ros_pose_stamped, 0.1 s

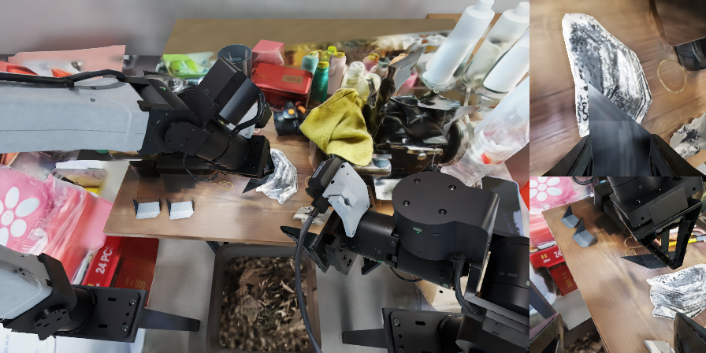R 147 -59 148, 44 77 -45, 87 -49 1, 71. L 264 15 86, 27 -42 -86, -29 -89 35, 37. Camera -14 -29 515, 51 7 -86, 7 -100 -4
right_pose: {position: {x: 0.1468, y: -0.0587, z: 0.1480}, orientation: {x: -0.736, y: -0.431, z: -0.453, w: 0.261}}
right_gripper: {position: 0.0709}
left_pose: {position: {x: 0.2640, y: 0.0146, z: 0.0859}, orientation: {x: 0.958, y: -0.118, z: 0.167, w: 0.201}}
left_gripper: {position: 0.0366}

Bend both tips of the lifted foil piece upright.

right_pose: {position: {x: 0.1569, y: -0.0410, z: 0.1290}, orientation: {x: -0.724, y: -0.422, z: -0.472, w: 0.274}}
right_gripper: {position: 0.0715}
left_pose: {position: {x: 0.2325, y: 0.0277, z: 0.1130}, orientation: {x: 0.928, y: -0.159, z: 0.142, w: 0.307}}
left_gripper: {position: 0.0327}
